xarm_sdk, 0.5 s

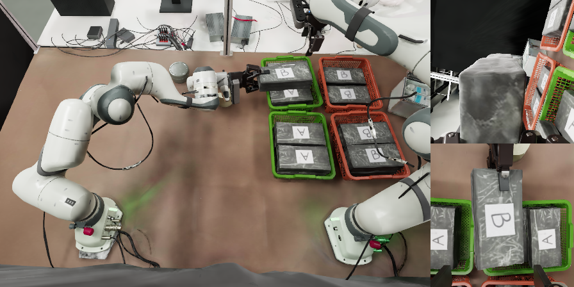R 571 -287 438, 7 1 -100, 99 8 7, 88. L 584 -176 246, 13 -99 3, -22 -6 -97, 50. Camera -171 12 1095, 44 3 -90, 4 -100 -1
right.set_servo_cartesian([570.9, -287.3, 437.6, 175.7, -0.2, 94.6])
right.set_gripper_position(850)
left.set_servo_cartesian([583.9, -176.4, 246.1, -88.0, -13.1, -172.8])
left.set_gripper_position(477)

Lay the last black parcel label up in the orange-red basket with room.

right.set_servo_cartesian([569.1, -296.1, 377.9, 159.5, 1.2, 105.4])
left.set_servo_cartesian([592.6, -194.0, 239.9, -87.6, -32.7, -162.4])
left.set_gripper_position(100)
